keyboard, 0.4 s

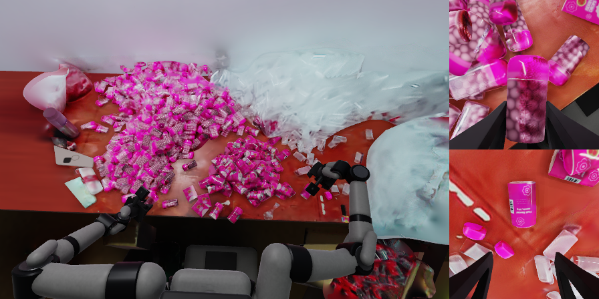R 405 1018 346, 0 100 0, -74 0 68, 60. L -352 1065 255, 35 82 46, 80 0 -60, 35. Camera 1138, -1 90 44, 100 1 0

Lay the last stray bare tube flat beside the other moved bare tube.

L> a1 f22 w1 x10
